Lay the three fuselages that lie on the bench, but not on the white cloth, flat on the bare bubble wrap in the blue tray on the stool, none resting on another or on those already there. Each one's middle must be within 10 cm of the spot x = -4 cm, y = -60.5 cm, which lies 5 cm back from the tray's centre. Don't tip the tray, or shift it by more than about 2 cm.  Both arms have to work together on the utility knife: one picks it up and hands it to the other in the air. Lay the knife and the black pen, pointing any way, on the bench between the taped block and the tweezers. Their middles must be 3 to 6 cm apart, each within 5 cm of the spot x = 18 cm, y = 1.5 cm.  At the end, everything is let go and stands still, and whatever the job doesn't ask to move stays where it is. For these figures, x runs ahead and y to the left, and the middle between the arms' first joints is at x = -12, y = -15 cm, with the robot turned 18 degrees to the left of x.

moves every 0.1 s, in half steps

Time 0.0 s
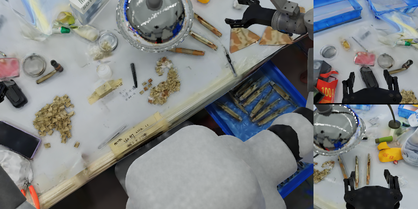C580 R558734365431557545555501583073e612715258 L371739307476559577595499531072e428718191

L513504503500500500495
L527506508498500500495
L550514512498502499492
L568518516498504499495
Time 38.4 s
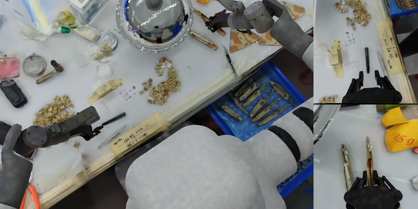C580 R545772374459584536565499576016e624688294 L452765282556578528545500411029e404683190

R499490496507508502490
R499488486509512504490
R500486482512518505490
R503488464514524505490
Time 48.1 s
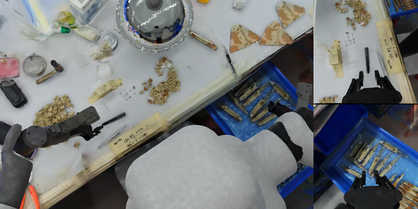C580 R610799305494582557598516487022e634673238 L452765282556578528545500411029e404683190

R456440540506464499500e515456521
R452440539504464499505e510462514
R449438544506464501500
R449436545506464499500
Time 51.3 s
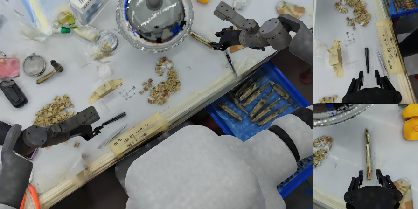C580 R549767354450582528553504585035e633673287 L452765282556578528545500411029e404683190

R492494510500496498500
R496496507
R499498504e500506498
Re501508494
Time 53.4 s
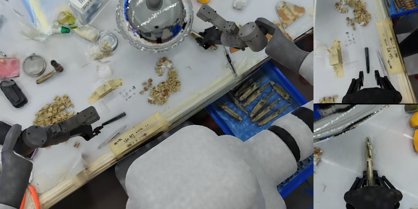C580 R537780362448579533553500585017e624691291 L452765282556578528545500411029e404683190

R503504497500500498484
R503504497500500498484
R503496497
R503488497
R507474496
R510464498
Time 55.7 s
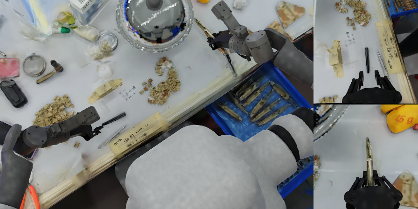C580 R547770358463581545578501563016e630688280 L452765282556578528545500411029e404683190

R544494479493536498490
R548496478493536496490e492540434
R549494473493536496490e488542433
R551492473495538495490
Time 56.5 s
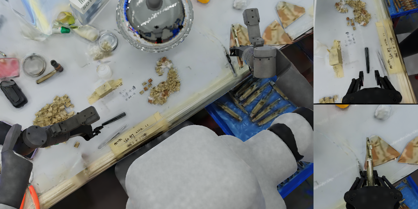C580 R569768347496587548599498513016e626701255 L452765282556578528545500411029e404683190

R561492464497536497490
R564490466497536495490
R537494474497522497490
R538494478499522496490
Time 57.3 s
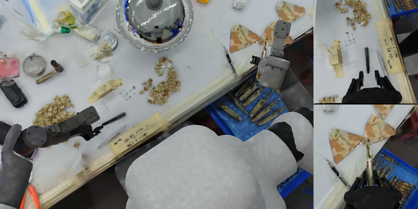C580 R591765334521588542595492470016e620703238 L452765282556578528545500411029e404683190

R542500471501524496490
R542508469499524496490
R552514462499528496490
R546514468499524496490
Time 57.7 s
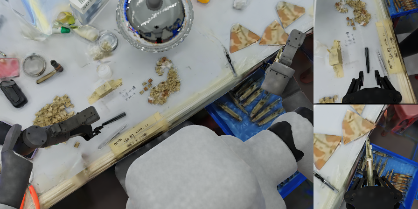C580 R600767328530588538588490453016e617703231 L452765282556578528545500411029e404683190

R541526467500522498490
R542538463501524498490
R541544459500526498490e466508463
R528552462498522500490e464514470
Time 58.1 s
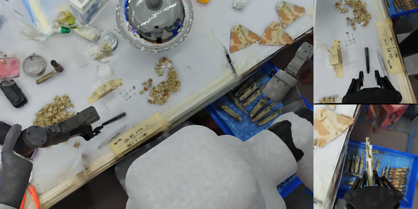C580 R609774321538587532578489439016e612703225 L452765282556578528545500411029e404683190

R519560469500518502490
R517564467500518502490
R510542475500512502490
R505544478500508502490
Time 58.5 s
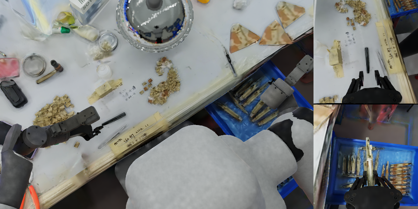C580 R613785315540587529571490431016e607705221 L452765282556578528545500411029e404683190

R506558476502510501490
R506570468500512502490
R503544479499508502490
R501544479500508502490
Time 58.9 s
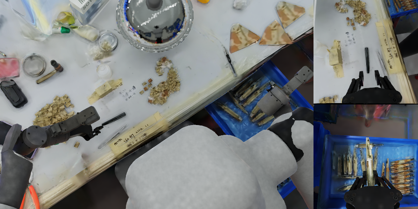C580 R614795311542587527567491426016e605706220 L452765282556578528545500411029e404683190

R501556479504508501490
R500570467502510501490e499506504
R501546477500506502490e511500510
R501544477500504500490
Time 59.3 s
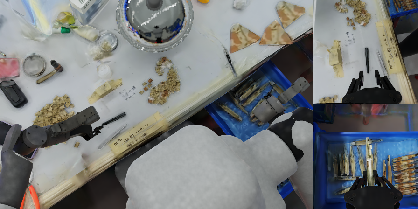C580 R615807306543586527562494422016e604708221 L452765282556578528545500411029e404683190

R500554473504506499490
R497566464504508499490
R498542476e507504511
R496542474502504500490e509504512
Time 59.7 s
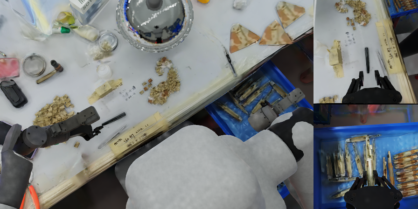C580 R615816301544586527558496419016e602709221 L452765282556578528545500411029e404683190

R501552469505504497490
R497564455503506497490
R495542470
R496540474504504499490e500512516
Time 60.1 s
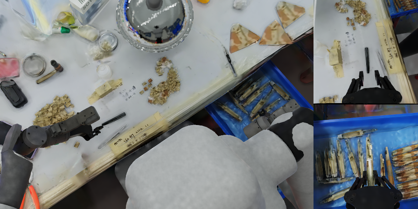C580 R615827294547583529555498417016e598712222 L452765282556578528545500411029e404683190

R497552472507504496490e495518522
R497558464503502495490
R494560467503504497490
R494562468503504497490
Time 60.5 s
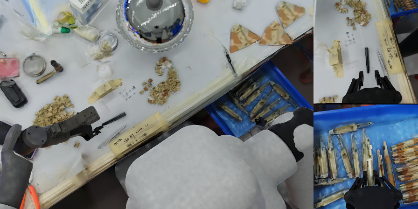C580 R615839287550581531553499415016e595717226 L452765282556578528545500411029e404683190

R494546477
R495538487501502498490e492520533
R498538492e493520537
R497534497
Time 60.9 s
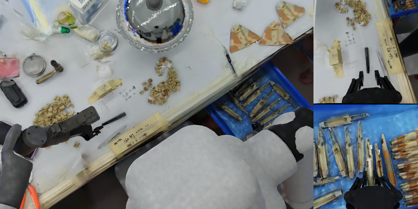C580 R615846284552580531552500415016e592721231 L452765282556578528545500411029e404683190

R500520498
R498518499
R498518500
R498516500
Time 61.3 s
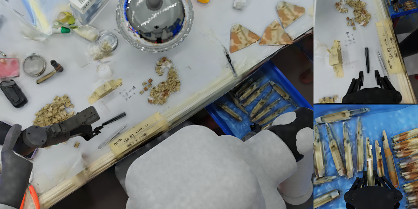C580 R614851284551580531553499415016e589723235 L452765282556578528545500411029e404683190

R500514502502502500490e500508525
R502512501e504508524
R499510506
R499510504
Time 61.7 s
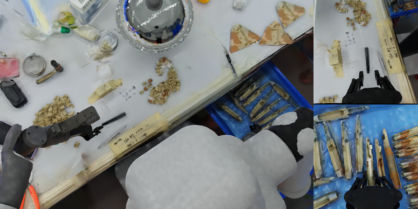C580 R615853284552580531552500415016e589725238 L452765282556578528545500411029e404683190

R499510502
R498508500
R500502502500502500514
R500500502500502500505
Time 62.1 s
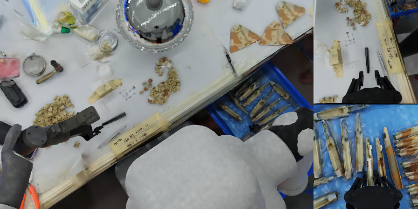C580 R614855284552580531552500415020e587725240 L452765282556578528545500411029e404683190

hold
hold
hold
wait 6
R502486500
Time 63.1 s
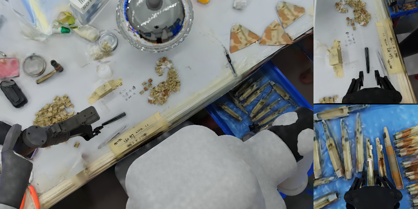C580 R614855284552580531552500414021e587726240 L452765282556578528545500411029e404683190

R502472500
R499448504502494500500
R493434506502490500500
R486424520503478503500
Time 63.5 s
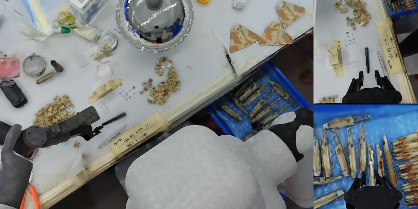C580 R614843286550579534555501417021e596719232 L452765282556578528545500411029e404683190

R480420534503468505500
R478418536503464503500
R474418535503462503500
R471412534501462504500
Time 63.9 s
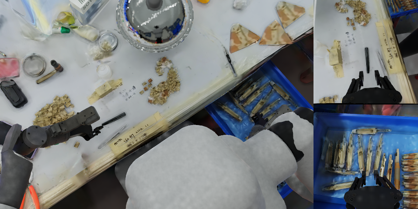C580 R609826295538579548575505434021e611707228 L452765282556578528545500411029e404683190

R471408534501462504500
R465406535501460504500
R463406534500460502500
R459404535501462498500
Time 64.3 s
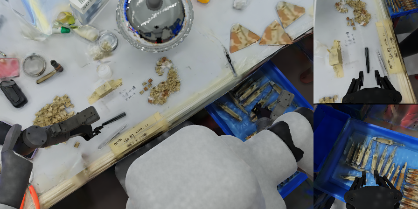C580 R601807303522579557590506457021e624692231 L452765282556578528545500411029e404683190

R457406533501462498500
R451406528501464498500e537434518
R451404527503464495500e531436515
R449406525505466495505
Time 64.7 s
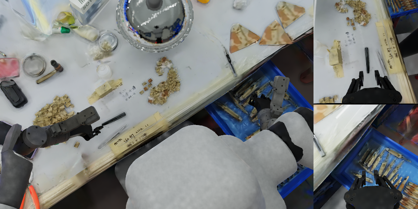C580 R593790309509578562598505479021e631680234 L452765282556578528545500411029e404683190

R447408526505464497505
R444426530503464497500
R443442537501462496500
R449464537499466496500
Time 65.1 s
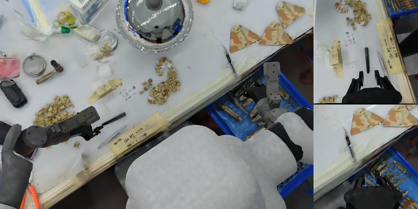C580 R582774317495576565600502505025e637670244 L452765282556578528545500411029e404683190

R459480533498472499500e504498516
R467488527498478499500e500508498
R482490521500490500500
R482492517500490500500
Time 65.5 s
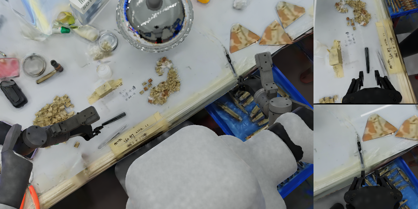C580 R575771322487578562598500521025e637670246 L452765282556578528545500411029e404683190

R481494513500488500500
R481494513500488500500e496512493
R484496510498492499500e494516485
R488496511500496500500
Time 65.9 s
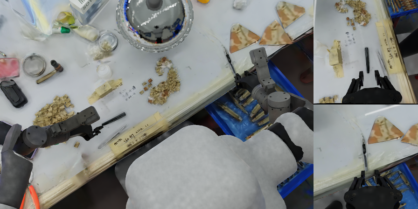C580 R572771324483578560596500527025e637672246 L452765282556578528545500411029e404683190

R489496507
R491498504498494500500
R491498504498494500500e495512487
R489496507500494500500e494516483
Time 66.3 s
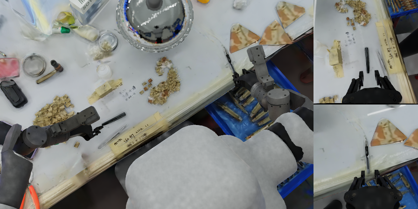C580 R570770326481579559595500531025e637673246 L452765282556578528545500411029e404683190

R491496504
R493496504
R496498501
hold
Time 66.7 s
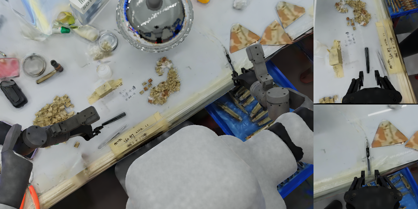C580 R570770326481579559595500531025e636674246 L452765282556578528545500411029e404683190

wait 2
R496506509500498498500
R493514520
R490528527
R491538529500498500500
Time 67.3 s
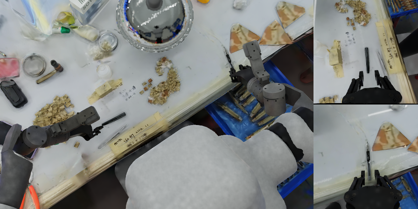C580 R568773331481579559595499532025e636679249 L452765282556578528545500411029e404683190

R493540522
R494536516e490534509
R494526508e490526502
R497520503
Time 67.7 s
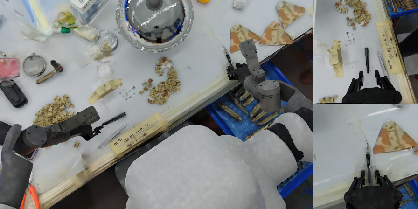C580 R568780334481579559594499533025e634684252 L452765282556578528545500411029e404683190

R498514500499500502493
R498508499499500502493
R499506496498500500490
R499506494498498500494
